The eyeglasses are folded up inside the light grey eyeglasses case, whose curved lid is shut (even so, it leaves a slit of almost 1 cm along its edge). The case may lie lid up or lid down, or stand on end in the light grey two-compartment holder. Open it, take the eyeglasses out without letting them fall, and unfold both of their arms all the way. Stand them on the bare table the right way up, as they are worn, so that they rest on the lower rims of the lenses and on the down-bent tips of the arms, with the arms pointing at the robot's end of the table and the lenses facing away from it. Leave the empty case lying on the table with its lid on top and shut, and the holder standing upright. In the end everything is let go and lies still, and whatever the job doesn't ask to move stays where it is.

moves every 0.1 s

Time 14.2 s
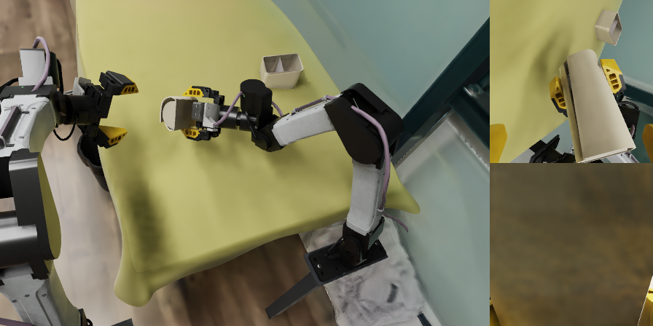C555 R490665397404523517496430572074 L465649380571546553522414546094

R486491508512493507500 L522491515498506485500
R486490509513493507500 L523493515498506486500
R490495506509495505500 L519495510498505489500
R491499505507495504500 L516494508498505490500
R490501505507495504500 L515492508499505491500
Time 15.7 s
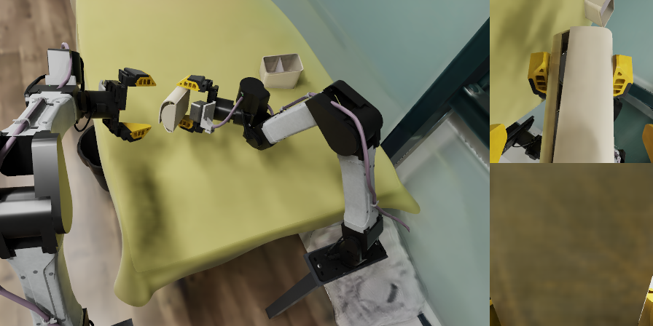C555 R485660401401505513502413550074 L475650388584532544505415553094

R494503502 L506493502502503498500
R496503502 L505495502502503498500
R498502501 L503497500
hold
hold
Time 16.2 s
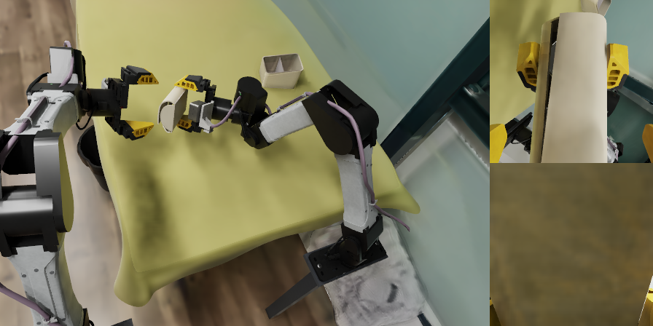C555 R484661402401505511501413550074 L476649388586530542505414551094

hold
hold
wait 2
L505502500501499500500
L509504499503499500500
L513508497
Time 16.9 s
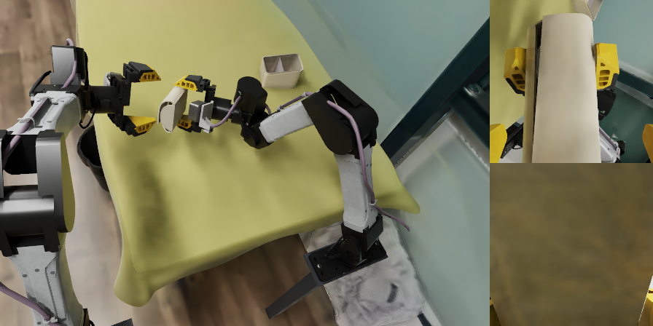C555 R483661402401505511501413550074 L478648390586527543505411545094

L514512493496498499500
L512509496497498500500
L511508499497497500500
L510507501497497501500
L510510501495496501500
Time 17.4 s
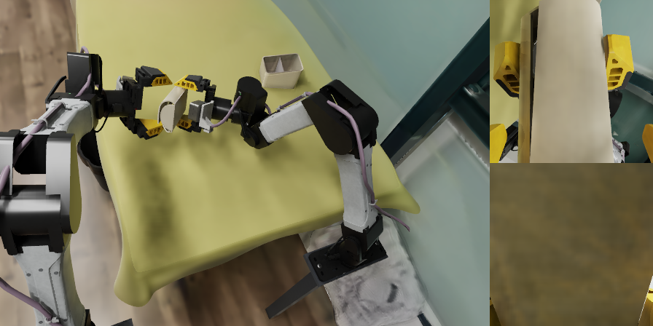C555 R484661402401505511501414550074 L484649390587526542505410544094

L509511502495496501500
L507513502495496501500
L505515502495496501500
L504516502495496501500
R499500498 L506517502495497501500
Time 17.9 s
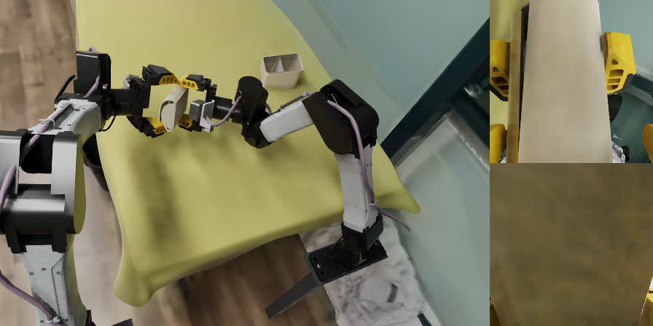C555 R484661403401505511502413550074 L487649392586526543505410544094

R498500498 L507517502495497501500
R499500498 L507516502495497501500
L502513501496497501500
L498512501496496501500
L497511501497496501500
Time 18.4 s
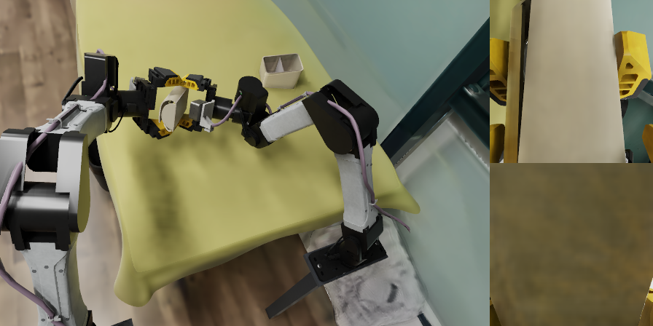C555 R484661403401505511502413550074 L490650392587526542505411545094

L497511500497496501500
L497512499496497501500
L497511498496497501500
L498507499497498500500
L499505499
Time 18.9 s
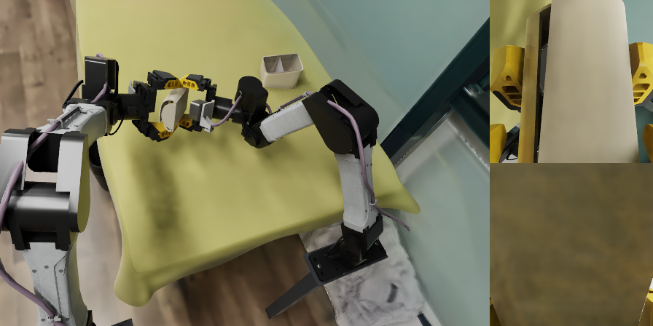C555 R484661403401505511502413550074 L489653393585528544504412548094

hold
hold
hold
hold
L500499500501500500495
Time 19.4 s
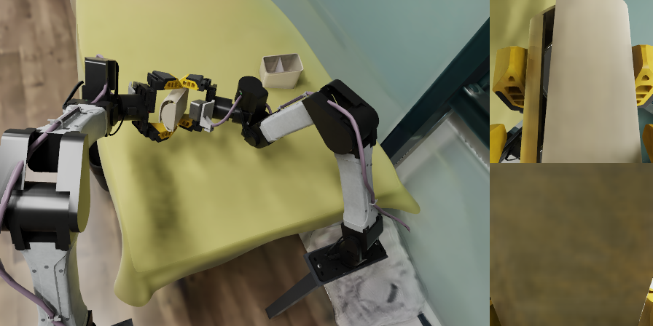C555 R484661403401505511502413550074 L489653393585528544504412548093

L500499500500500500495
L500499500500500500491
L500499500500500500491
L500499500500500500491
L500499500500500500491
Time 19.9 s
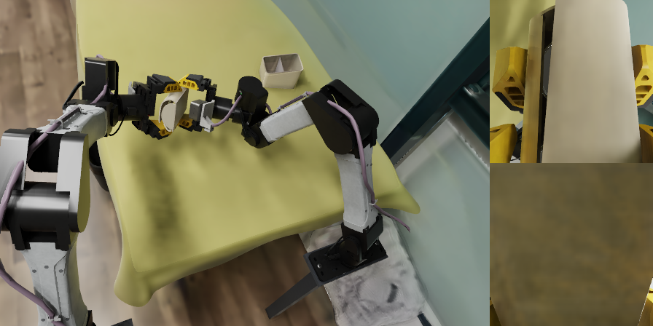C555 R484661402401505511501414550074 L489653393585528544504412548078

L500499500500500500491
L500499500500500500491
L500499500500501500491
L500499500500500500495
L500499500500500500495
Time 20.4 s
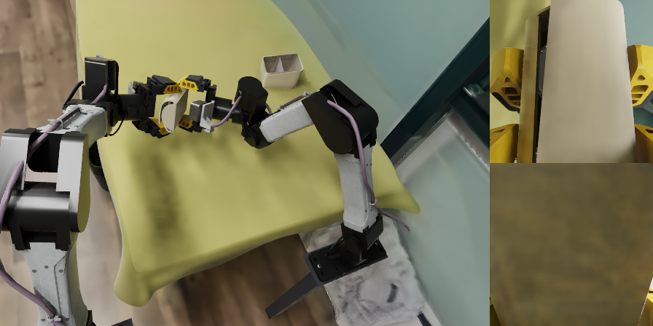C555 R484661402401505511501414550074 L489653393585528544504412548074

L500499500500501500495
L500499500500500500506
hold
hold
R500498500500501501521
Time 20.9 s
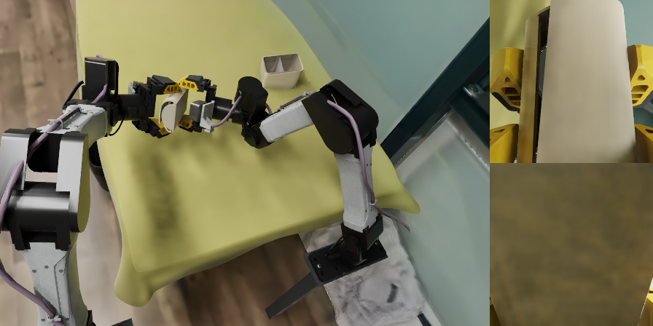C555 R484661402401505511501413550078 L489653393585528544504413548074

R500498500500501501521
R500500500499501500511 L500498500
R500503499 L500497501
R500502499 L500497501
R500502499 L500497501
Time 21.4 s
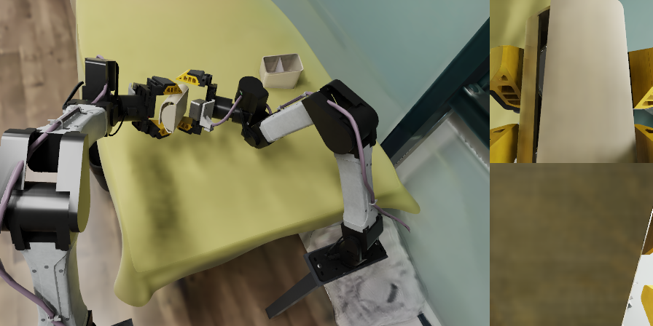C555 R484660403401504512503413550093 L489654392585529544504413549074

R500502498 L500497501
L500498501
L500498501
hold
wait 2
R508500498
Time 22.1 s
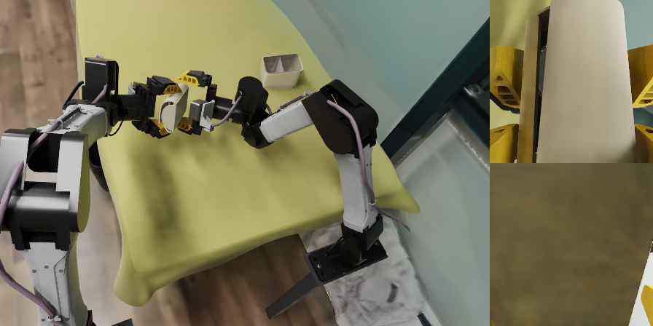C555 R484661403401505512502414551093 L489653393585528544504413548074

R515500497
R522497497
R525492498
R531490500501500502500
R535492499500500501500
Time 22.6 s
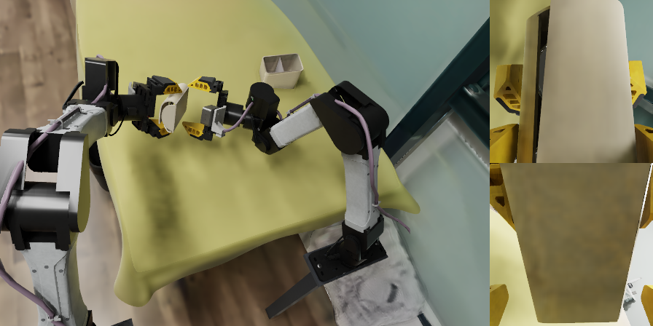C555 R493663401401506514502415552093 L489653393585528544504413548074

R534493498493502499500
R531493498488505498500
R529493500483508498500
R529494502481510498500
R530496506480513498500
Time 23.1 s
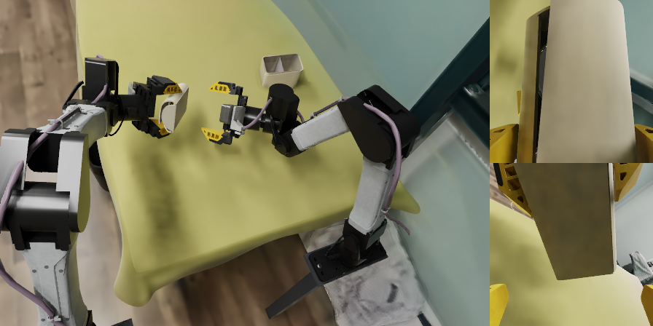C555 R505662398403515519502427568093 L489653393585528544504413548074

R531496508480514498500
R531496509480515498500 L510508501505501507500
R531496509480516498500 L521517503509502513500
R531496509480516499500 L530525504512503519500
R531497509481516499500 L533531505513503522500
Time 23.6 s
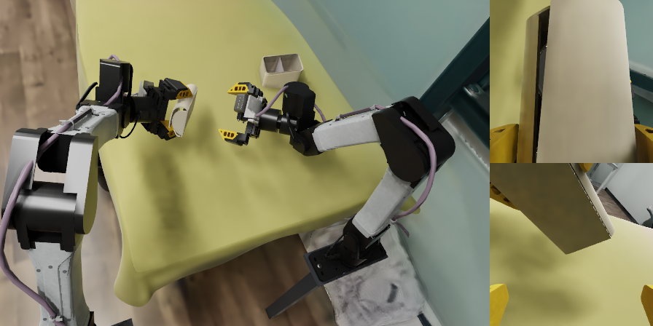C555 R517662399409529530512449585093 L497656393583533544515409540074

R531497509481517499500 L529535506512503523500
R531498508481517500500 L524536508512502524500
R531497508481517500500 L522533509513502525500
R531498508481517500500 L522529511515503525500
R530498508481518500500 L522526511515505525500
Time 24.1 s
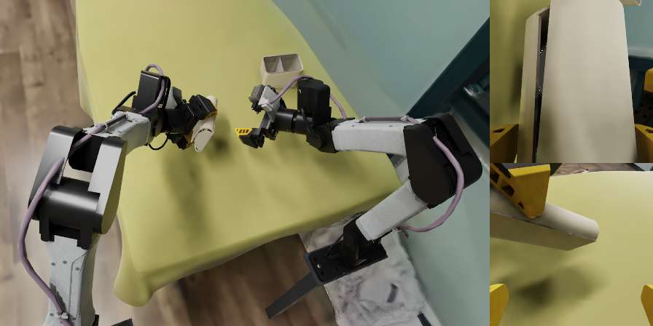C555 R529663399419544538529474592093 L510668393575549545542413524074

R530496509482518501500 L522526510514505525500
R529494510483518501500 L520526510513506525500
R529492512484518501500 L520524510513506525500
R527488513485519502500 L519523510514507525500
R526482516487519502500 L519522510514507525500
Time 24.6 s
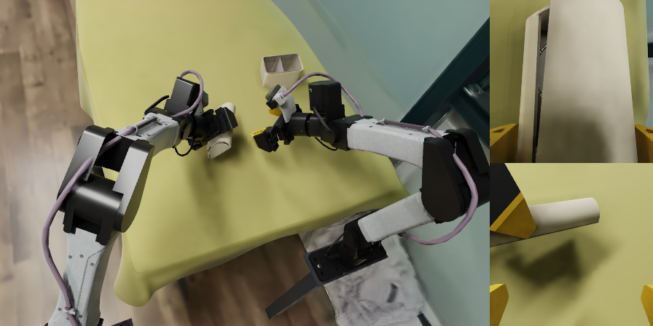C555 R541668397430559540547497588093 L520676394566560545565424507074

R525480517488519503500 L518522509513508525500
R526480518489519503500 L518521509512508526500
R526482517488520502500 L517520509512508526500
R526482516488520502500 L516519510513508525500
R526481516489520502500 L516518510512509525500
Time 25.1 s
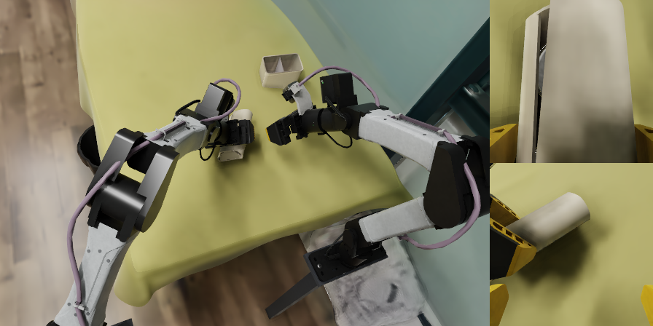C555 R554667398443572539570517570093 L531684396552571547584448486074

R527482516489520502500 L515518509511509526500
R527482516489520502500 L515518510512510526500
R527483517490520501500 L515516510512510525500
R527485517489520501500 L514516509511510525500
R527488516488520500500 L513516509511510525500
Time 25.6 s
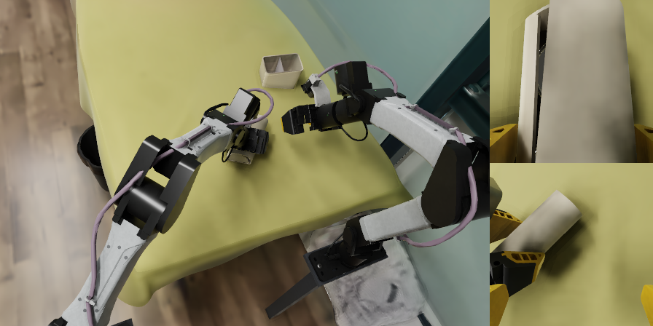C555 R564665398453581537584527547093 L539689398541578548591472469074

R528492516488520500500 L512518508510510524500
R528494515487520500500 L510519506508509523500
R529495515487521499500 L504522504505506517500
R529495516488521499500 L499526501503503512500
R530495516488521499500 L496524499501501508500
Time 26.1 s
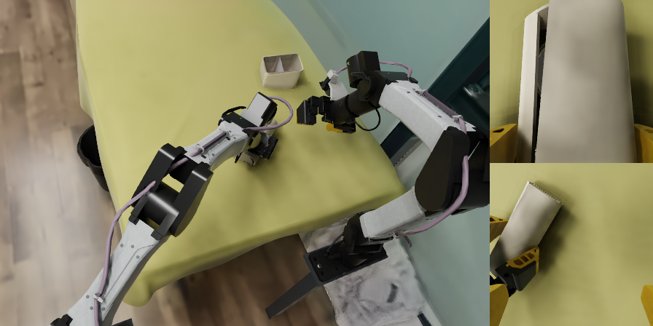C555 R577664398466590527594532514093 L545692400531579553590494456074

R531495515487521498500 L495524499500500507500
R531496515488521498500 L494524498498499506500
R531496516488521498500 L493524497498499506500
R530497514489520497500 L493524497498499506500
R526498515491518497500 L493524497498499506500
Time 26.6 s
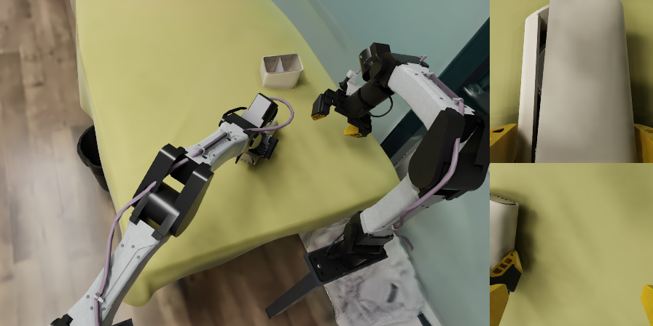C555 R588664399475596516595527482093 L545692400530579554589496455074

R522498513493515498500 L493523497498499505500
R516498513496510499500 L493522497497499504500
R515499513497508499500 L493522497496499503500
R513499512496507499500 L493522496496499503500
R514499512496508498500 L495521496496499503500
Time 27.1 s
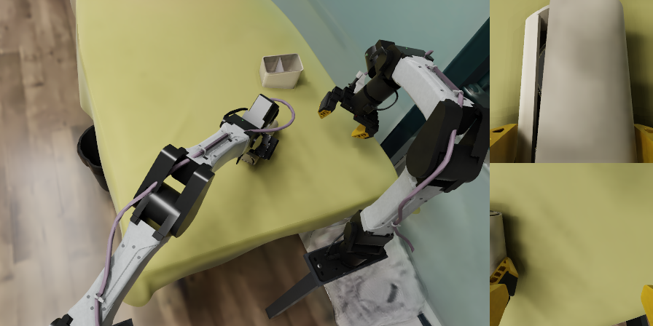C555 R593663399478597511592524469093 L545692401529578555589498455074

R514499512497508498500 L495522496496499503500
R514499512497508499500 L495521496496499503500
R515500511496508499500 L495521496496499503500
R512500511498506499500 L495521496496499502500
R509500511499503499500 L495521496496499502500
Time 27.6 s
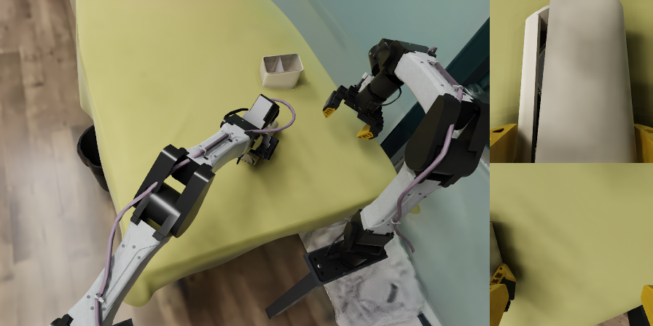C555 R596663399481598506590520460093 L545692401529578555589499455074

R506500511 L495521496496499502500
R506500512 L495521496496499502500
R505500511 L495521496496499502500
R505500511 L495521495496499502500
R504501508 L495521495496499502500
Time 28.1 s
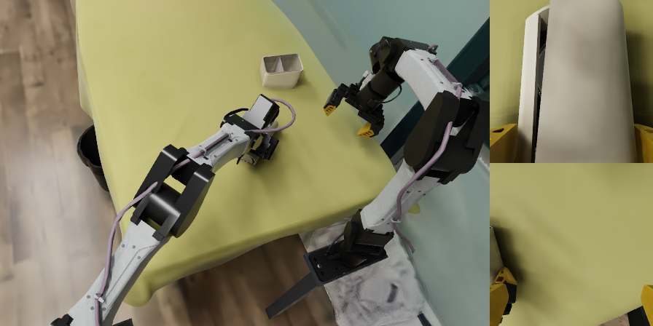C555 R597663401482598506589519459093 L545692401529578555589499455074

R503501505 L495521495496499502500
R501500503 L495522495496499502500
R500499502 L495522496496499502500
L494522496496499502500
L495522495496499502500
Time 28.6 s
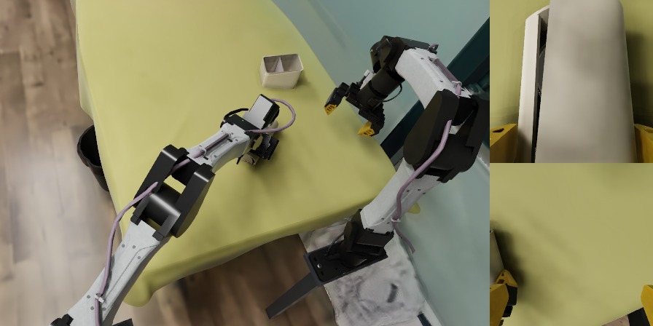C555 R598663402482598506589519459093 L545692401529578555589499455074

L495522495495499502500
L495522495495499502500
L495521495496499502521
L495521495496499502521
L495517495496499502511
L495517494495499502500
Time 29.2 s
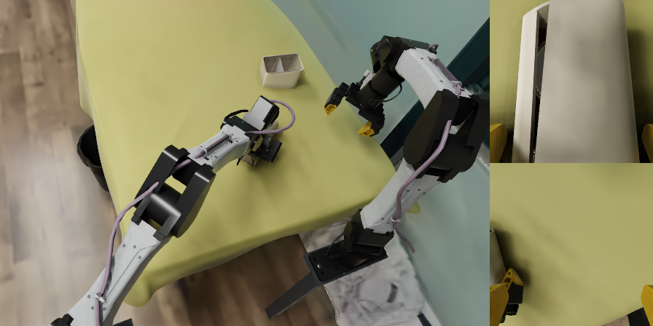C555 R598663402482598506589519459093 L546693401529578555589499455093

L495516494496499502500
L495516494496499502500
L495516494496499502500
L495516494496499502500
L495516494496499502500
L495516494496499502500
L495516494496499502500
L495516494496499502500
L495516494496499502500
L495516494496499502500
R500500500500500500495 L492508488496499502500
R500500500500500500495 L489500482496499502500
R486504500500500500491 L487492477495499502500
R471509501500500500491 L486484475495499502500
R462512499499501500491 L487478478497499502500
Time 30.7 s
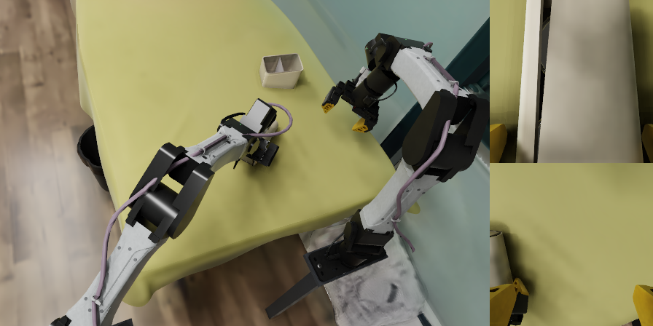C555 R593663405482598510590521461081 L543694396527580553590499456093

R457516494497503500491 L486469477498500502500
R459520490495504500491 L484459477499501503500
R461521490494505499493 L485451478500502503500
R463521490494505499500 L481444480501504504500
R464521490494505499500 L478436482503506504500
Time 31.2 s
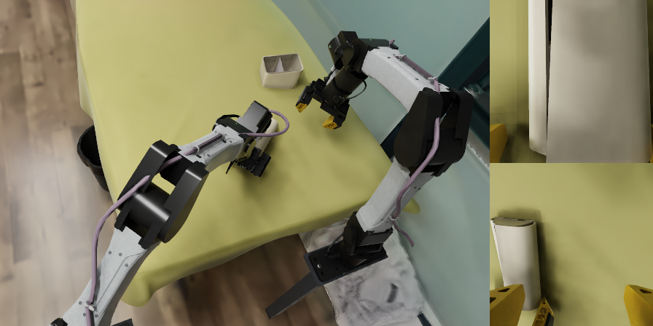C555 R577666406481598510590521463069 L536693386521588543589501455093

R465521490495505499500 L476429483504507503500
R475518490495505498500 L482432491506505501500
R475518490495505498500 L478436492506505500500
R473519492496505498500 L472442488503506501500
R467519493497504499500 L466442483501507502500
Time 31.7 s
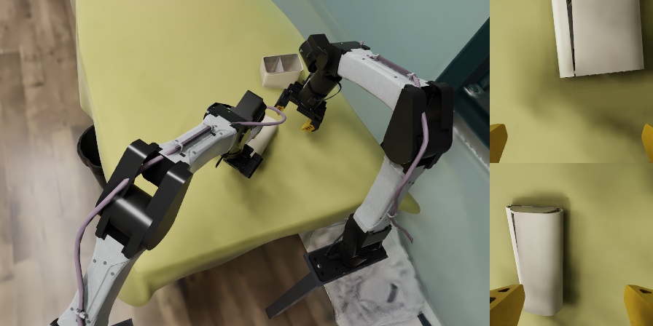C555 R562671405481598509590521461069 L525682376514593535585507447093

R475515493497504499500 L475444490504505500500
R477517495497504499500 L476443490505506499500
R476520498498504499500 L473446484502507499500
R471523499499503499500 L467447480500508500500
R477517498499503499500 L475450487503507498500
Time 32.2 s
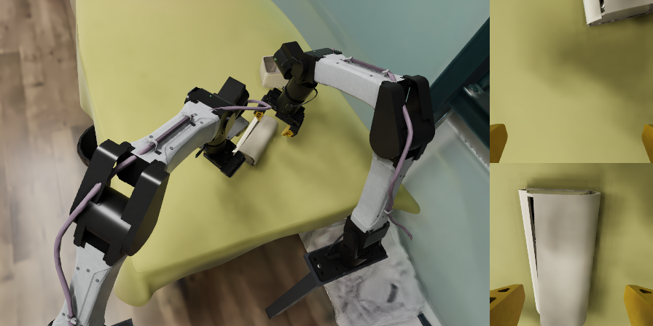C555 R550679404482598507590520460069 L513674370510595528580509441093

R489509497499503499500 L476449487504507497500
R497502499500504499500 L474451482502508498500
L468450478500508498500
L476453485503507497500
L476453485503507496500
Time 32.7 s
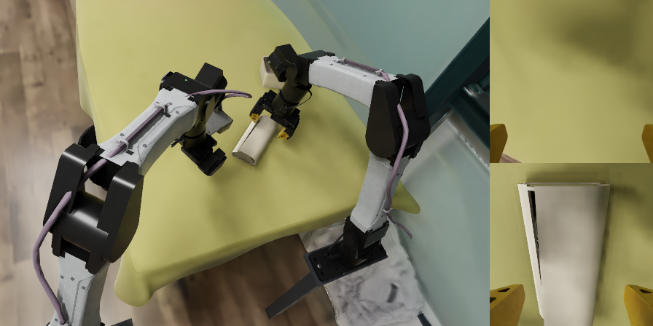C555 R549681404482598507589519458069 L501666364508598521576508435093

L474454481502508496500
R498500499 L469452478501508496500
L477453485504507496500
L478453484504508495500
L477452482504509495500
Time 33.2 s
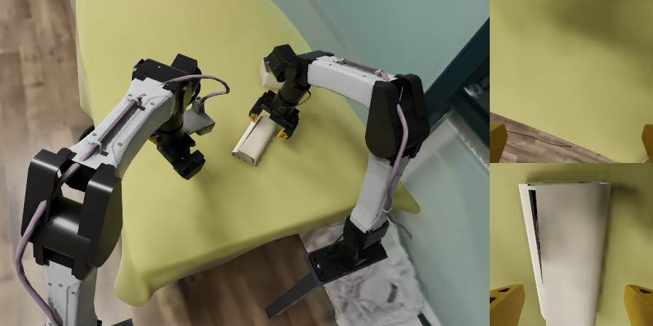C555 R549681404483598507588519457069 L489661355507599509571501429093

L472448482504508494500
L479447489508507494500
L484449491509507493500
L487454490508507494500
L487457490507506494500
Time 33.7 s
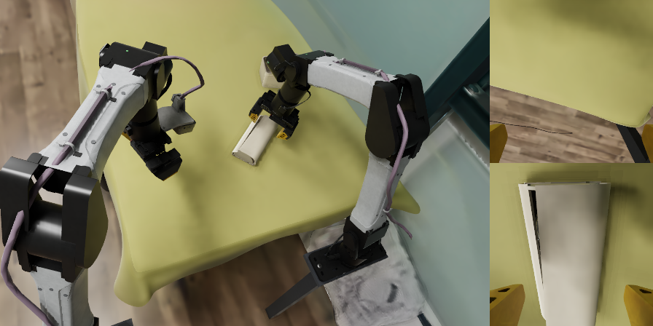C555 R549681404483598507588519457069 L479655350508600501566495425093

L489458492509504494500
L492459493509504494500
L495461493509503494500
L496462494510503494500
L496463494510502495500
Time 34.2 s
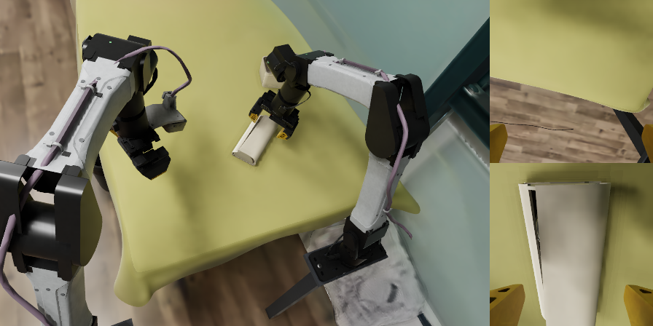C555 R549681404483598507588519457069 L475652347510600498563492423093

L495463493509502495500
L495462493510502495500
L497464495510501495500
L500466496510501495500
L502467496510501495500
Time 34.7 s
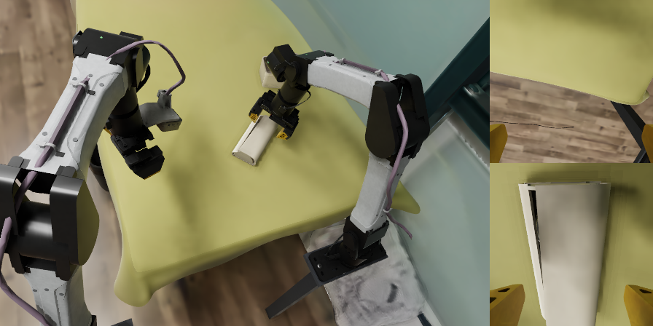C555 R549681404483598507588519457069 L473650346510599497561491422093

L502469496510500495500
L502469496510500495500
L501469496510499496500
L501472497509500496500
L501480497507500497500
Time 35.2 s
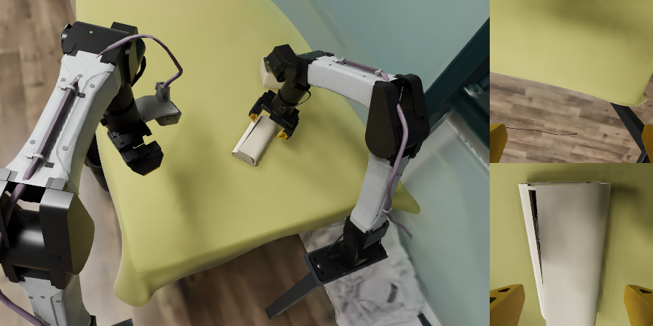C555 R549681404483598507588519457069 L473643346513599504561495421093

L501491498503500499500
hold
L500502501
L500502501
L500502501
L500503501
L500503501
L500503501
L500503501
L500502501
L500502501
L500502501
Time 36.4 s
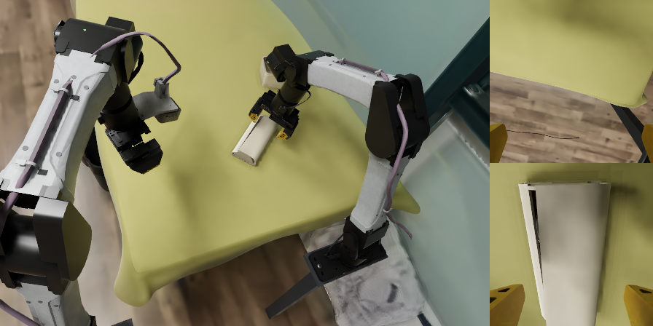C555 R549681404483598507588519457069 L473641345514599507561497421093

L500503500
L500503500
hold
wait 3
R497507497
R493512495
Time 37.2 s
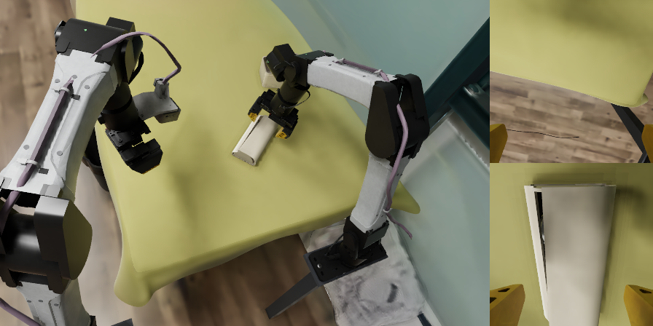C555 R548680404482598509588520457069 L473642346514599506561496421093

R493517491498499500500
R499517488496500498500
R501518490496501498500
R501519492496501498500
R501520492496501498500
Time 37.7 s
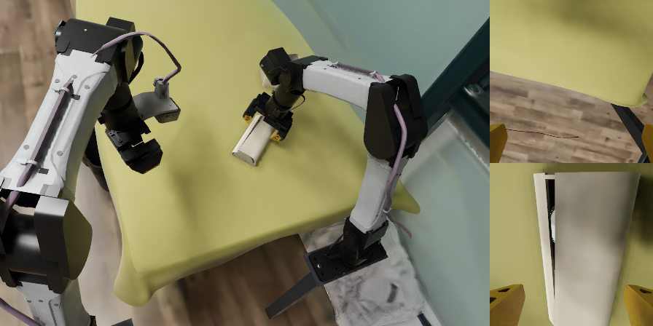C555 R544683404480598510589522459069 L473642346514599506561497421093

R502520491496501498500
R503520491496501498500
R504520492496501497500
R504520493495500497500
R504518493495500497500
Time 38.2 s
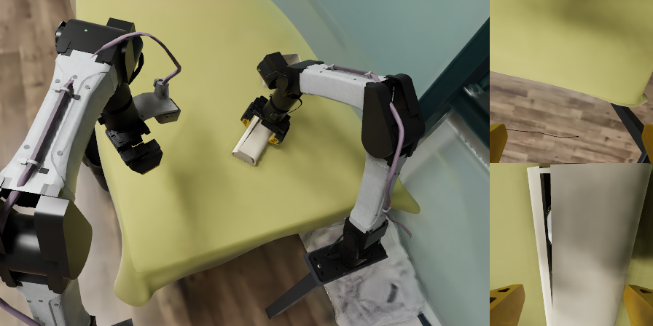C555 R544686403480598510588522459069 L473642345514599506561496421093

R505515493496500498500
R504512494497501498500
R504511493497501498500
R505511493497500498500
R505511493497500498500
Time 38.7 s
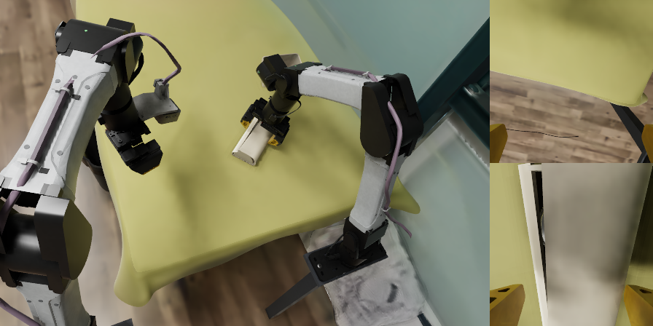C555 R544687403481598509589521459069 L473642345514599506561496421093

R504509495497500498500
R502506497
R501504498
R501501499
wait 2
R501501499499500500495
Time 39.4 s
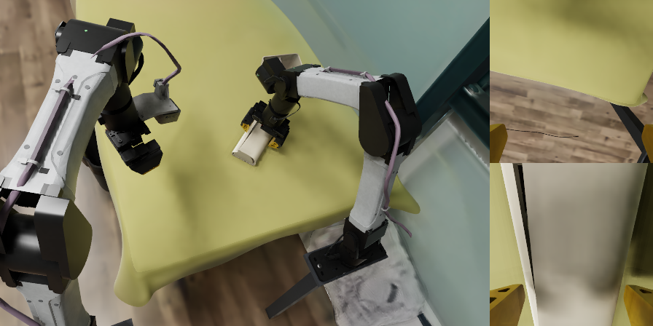C555 R545689402482598507589519458068 L473642345514599506561496421093

R501500499500500500495
R500500500500500500495
R501500500500500500495
R500499500500500500495
R500499500500500500495
